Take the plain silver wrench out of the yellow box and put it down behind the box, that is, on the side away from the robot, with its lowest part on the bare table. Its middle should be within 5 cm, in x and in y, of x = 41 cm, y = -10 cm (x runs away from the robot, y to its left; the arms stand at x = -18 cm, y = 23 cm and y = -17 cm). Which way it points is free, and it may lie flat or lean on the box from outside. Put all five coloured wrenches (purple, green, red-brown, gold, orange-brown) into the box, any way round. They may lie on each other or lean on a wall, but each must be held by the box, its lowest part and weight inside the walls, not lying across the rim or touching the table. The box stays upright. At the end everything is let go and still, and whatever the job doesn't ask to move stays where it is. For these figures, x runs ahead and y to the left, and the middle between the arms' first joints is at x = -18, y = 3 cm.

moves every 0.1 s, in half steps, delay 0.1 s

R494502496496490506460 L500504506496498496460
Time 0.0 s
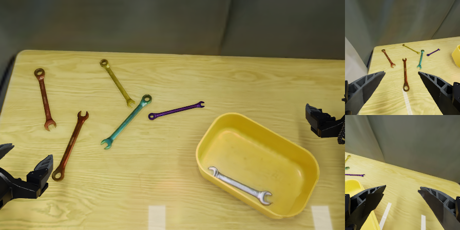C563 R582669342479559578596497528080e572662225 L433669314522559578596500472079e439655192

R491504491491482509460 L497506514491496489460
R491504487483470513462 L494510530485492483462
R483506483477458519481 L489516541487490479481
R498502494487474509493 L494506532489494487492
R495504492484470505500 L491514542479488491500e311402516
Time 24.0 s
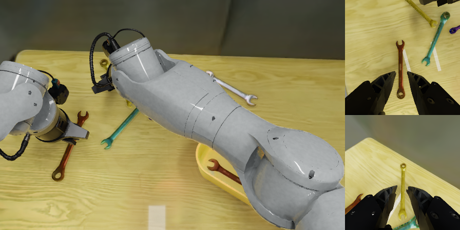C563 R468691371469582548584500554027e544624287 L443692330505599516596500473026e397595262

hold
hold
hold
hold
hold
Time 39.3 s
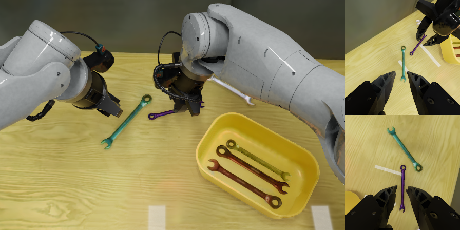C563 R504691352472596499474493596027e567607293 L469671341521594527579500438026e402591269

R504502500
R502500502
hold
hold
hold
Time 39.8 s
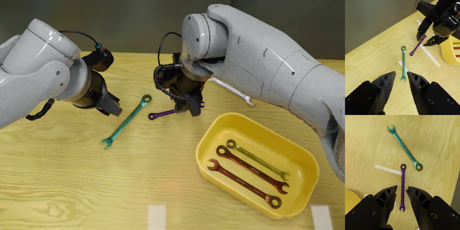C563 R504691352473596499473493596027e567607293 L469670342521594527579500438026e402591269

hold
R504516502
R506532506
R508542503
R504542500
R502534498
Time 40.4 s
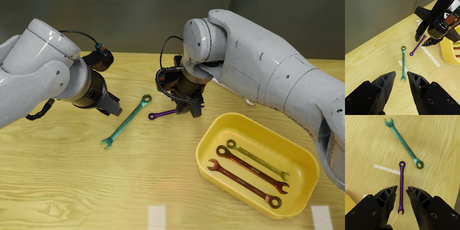C563 R505696354473596500473493596027e565609293 L469670342521594527579500438026e402591269

R502526496
R502518498
R502514498
R500510498
R500506498
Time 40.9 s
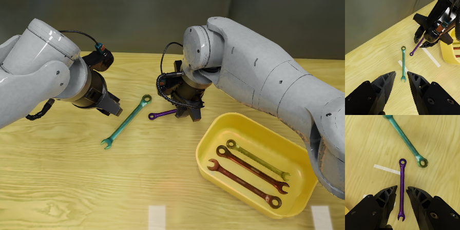C563 R505701354473596500473493596027e563612292 L469670342521594527579500438026e402591269

R500504498
R502504498
R502504498
hold
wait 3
R500502500500500500474
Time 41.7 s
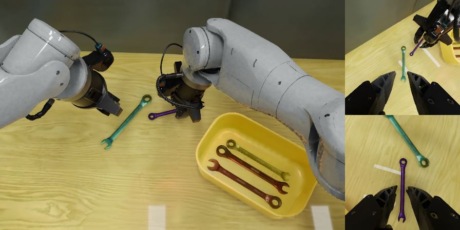C563 R505701354473596499473493596027e563612292 L469670342521594527579500438026e402591269

R500506500500500500474
R500504500500500500487
R500504498500500500492 Le502486500
R500484496500500500492 L502512500e506482506
R500464496500500500492 L504522504
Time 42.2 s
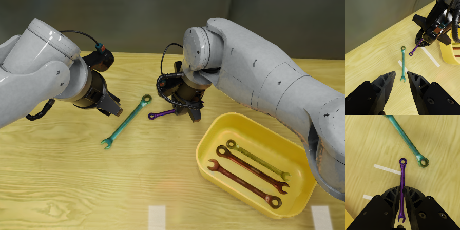C563 R505701353473596499473493596009e565610292 L469671342522594527579500438026e403590270

R506422494500502500492 L508542505
R511390493502506502492 L513556509
R530384472502520502492 L516568505e524508528
R549396449502530502492 L516570507e528508528
R569436430502538502492e626494450 L508560505
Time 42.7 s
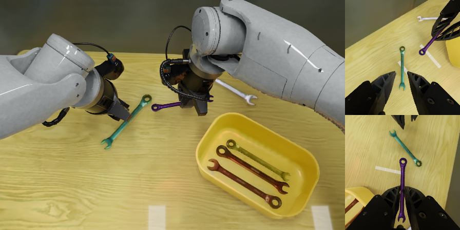C563 R510682348474596502484494599009e579603291 L473682344522594527579500438026e407591274

R575466419500544502492e621518434 L506550504
R578496407498546502492 L506536502
R578504407498546502492 L506528500
R578508409498546502492 L502516500
R588508416500546498492 L500508500
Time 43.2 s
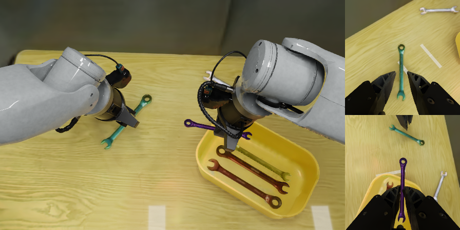C563 R528677327474596511525495597009e606603275 L475691345521594527579500438026e411594278

R583504427500542496492e563442432 Le506484504
R573504431498538496492e553468431 Le506482504
R545500457500524498492
R526498472500514500492
R513500485500506500492
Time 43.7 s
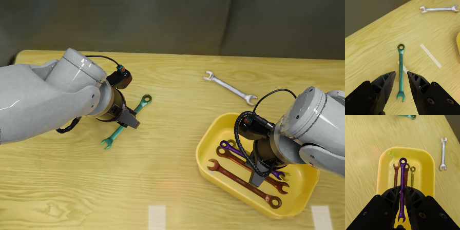C563 R544678312481596518554495584009e619593261 L475692346521594527579500438026e412593278

R504498494e502490494
R500498498e500488500
R498496500
R496496500
R498496502
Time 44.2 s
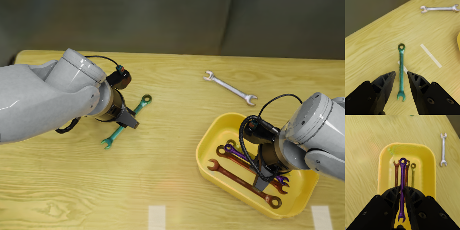C563 R545679311481597518555495584009e619592260 L474692345521594527579500438026e412593278

hold
hold
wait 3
R502518502 L502510502
R504536502 L504522504
R504562498 L502534504
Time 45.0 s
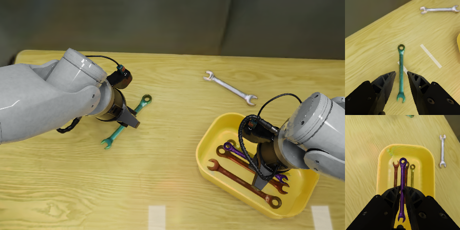C563 R545680312481596519554494584009e619593260 L475693346522594527579500438026e412593279

R502578498 L500540502
R504570496e484506523 L500534500
R504554494e487498519 L498528498
R504532500 L498520498
R504524500 L498516498
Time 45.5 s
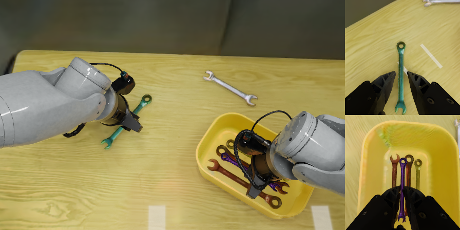C563 R545695312481596518554495584009e616595265 L476700347521594527579500438026e415596281

R502518498 L498512498
R502514498 L498510498
R500508500e495490508 L498508498
R500504498e496490506 L498504498
L498502500
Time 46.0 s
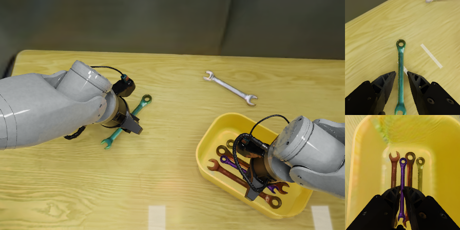C563 R545698312481596518554495584009e615595266 L475702347521594527579500438026e415597281

hold
hold
hold
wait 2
R502500500500498500519 L500502500500500500473
R502500500500498500519 L500502500500500500473
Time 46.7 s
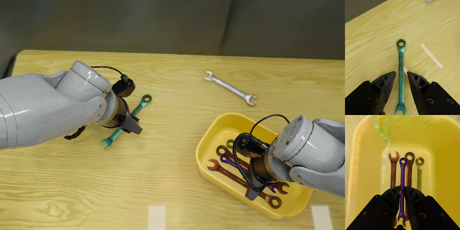C563 R545698312481596518554495584011e615594266 L475702347521594527579500438020e415597281

R502488502500500500514 L502502498500502500487
R500480502 L502502498500502500488
R510462507 L500482498500500500488
R519448513e511462483 L500460498500500500488
R540440531500498502500e516456473 L514418499502506500490
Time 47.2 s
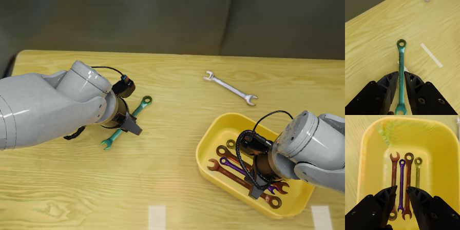C563 R547693312481597517554496584027e616592264 L475700346521594526578500438012e415596281

R558440540 L528388498504514500490
R575446551502500500500 L563396490506532500490
R577450551500498502500 L588418480508546503490
R579454553 L604454469508554505490
R579458553500498500500 L606476467508556503490
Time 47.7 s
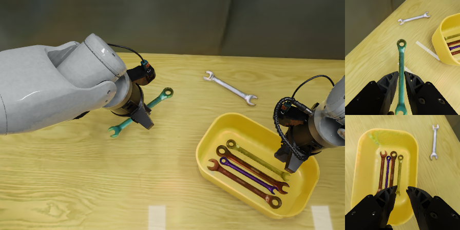C563 R561680321478596515551498586027e620584257 L488680342525594523559503420012e416586281

R569464545 L607492465508556503490
R564468540500500500500 L604496467508556503490
R552474533 L606496467508556503490
R546478529498500500500 L604496469510556501490
R531484520 L604496469510556501490
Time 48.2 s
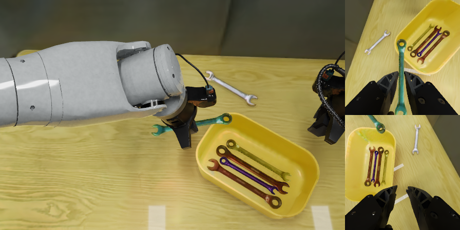C563 R576672331477596513550500587027e621581256 L516679332533593514511510401012e433582289

R523488516 L602496469510554501490
R512496507 L602496471510554499490e571512517
R506498502 L600496470508554499490e571520513
L592498472504544496490
L578496479504536496490
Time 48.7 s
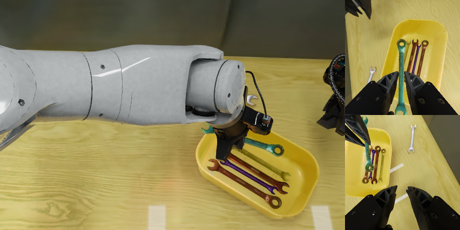C563 R580670333477596513550500587027e620580256 L542679323538593503463518409012e451582294

L551498489504526496490
L537498492504518498490
L516500497502508500490
L506498498
hold
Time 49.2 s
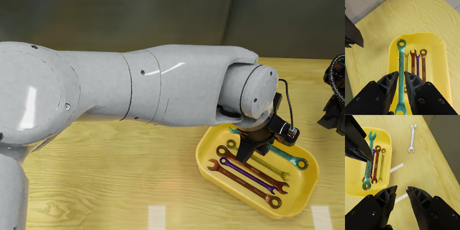C563 R580670333477597513550500587027e620580256 L552679320539592498447521418012e461584294

hold
L500518504
L498536506
L498560506500502500490
L499574508
L500566506
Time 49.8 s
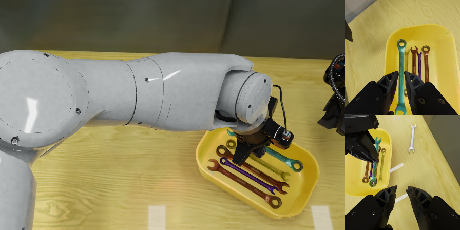C563 R580670333477597513549500587027e620580256 L552687322539592498447521418012e462588294

L500548504e506544500
L502530504e502532498
L502522500
L502512502
L502510500
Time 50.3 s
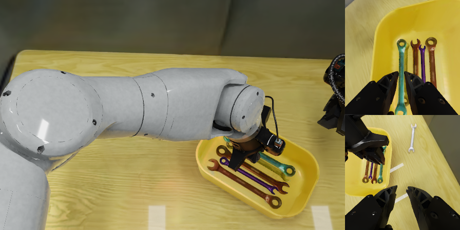C563 R580670333477597513549500587027e620580256 L552697322539592498447521418012e464596294

L504504502
hold
hold
hold
hold
L500500498500502500515
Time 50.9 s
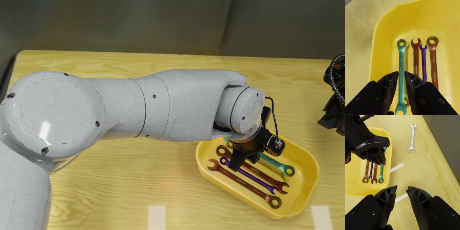C563 R580670333477597513549500587027e620580256 L552698323539592498447521418012e465597294

L500498500500502500515
L496480500500500500512
L494462498500498500500
L470440498494480502500
L448426499490464503500
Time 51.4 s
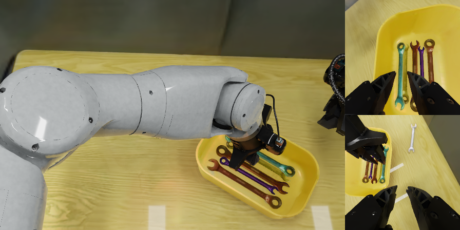C563 R580670333477597513549500587027e620580256 L551693322539592498449520416026e461594294

L432426502490454505500
L426432499488448505500
L424442499486446501500e403500486
L426446499486448499500e405512480
L440458494486456497500
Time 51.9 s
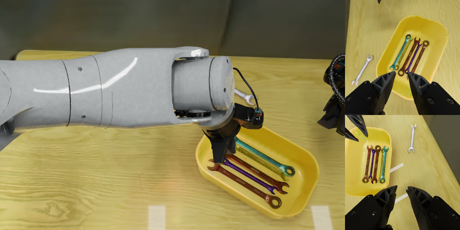C563 R580670333477597513549500587027e620580256 L532677323534594504491508401026e442587293

L450464497490464497500
L462476498492474499500
L474482498494482500500e479476491
L488490497498490498500e492474495
L492496505
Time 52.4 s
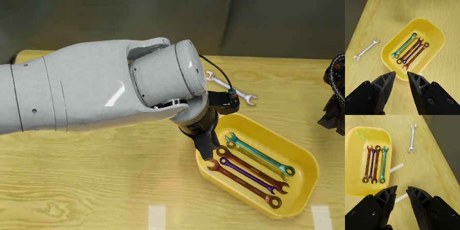C563 R580670333477597513549500587027e620580256 L522670322534594506518499402026e430588289

hold
hold
hold
hold
hold
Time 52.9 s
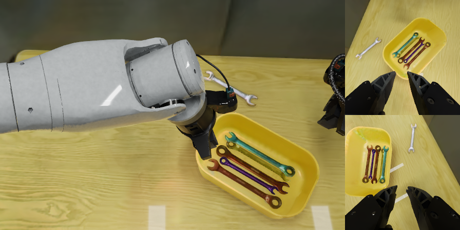C563 R580670333477597513549500587027e620580256 L521670322534594507519500402026e429586289

hold
hold
hold
hold
hold
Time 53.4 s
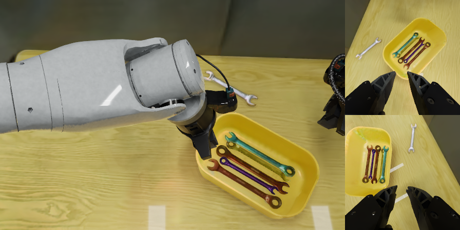C563 R580670333477597513549500587027e620580256 L521670322534594507519500402026e429586289

hold
hold
hold
hold
hold
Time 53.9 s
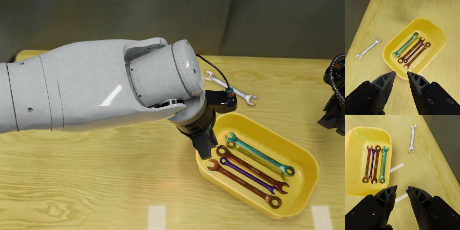C563 R580670333477597513549500587027e620580256 L521670322534594507519500402026e429586289

done
